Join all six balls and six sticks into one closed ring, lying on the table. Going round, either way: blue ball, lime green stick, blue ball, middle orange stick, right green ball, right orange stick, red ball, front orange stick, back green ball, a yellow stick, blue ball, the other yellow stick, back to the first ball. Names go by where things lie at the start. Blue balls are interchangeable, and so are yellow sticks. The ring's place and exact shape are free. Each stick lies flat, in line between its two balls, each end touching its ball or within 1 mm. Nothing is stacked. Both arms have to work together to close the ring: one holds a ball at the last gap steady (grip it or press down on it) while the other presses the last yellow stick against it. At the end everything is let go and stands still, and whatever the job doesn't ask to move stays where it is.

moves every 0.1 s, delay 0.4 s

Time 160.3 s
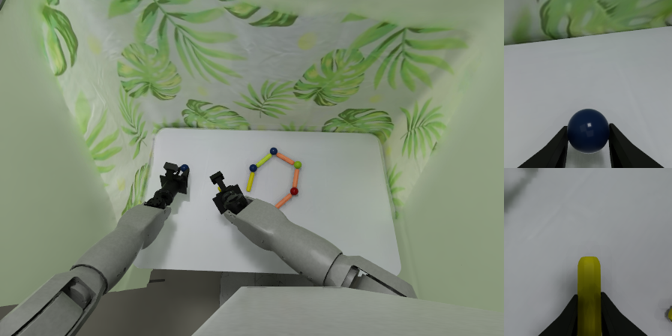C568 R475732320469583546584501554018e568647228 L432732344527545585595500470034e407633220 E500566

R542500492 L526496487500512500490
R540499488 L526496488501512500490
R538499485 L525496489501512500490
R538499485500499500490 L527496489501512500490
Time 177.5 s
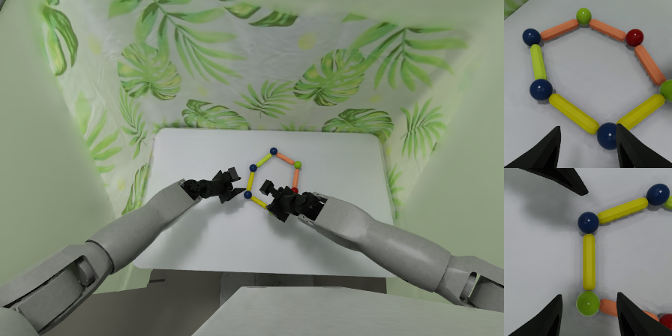C568 R515721307454583530555501583045e620635227 L490725326576558531538500408046e405629232 E500566

hold
hold
hold
hold
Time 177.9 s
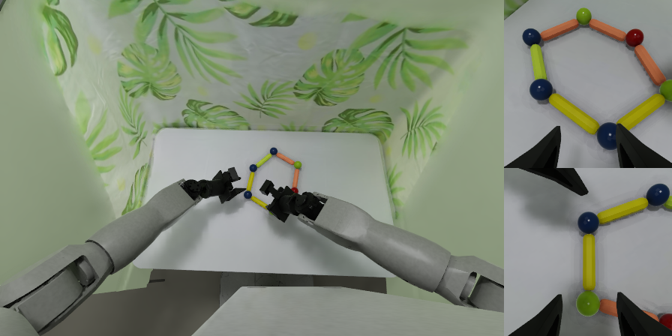C568 R515721307454583530555501583045e620635227 L490725326576558531538500408046e405629232 E500566

done
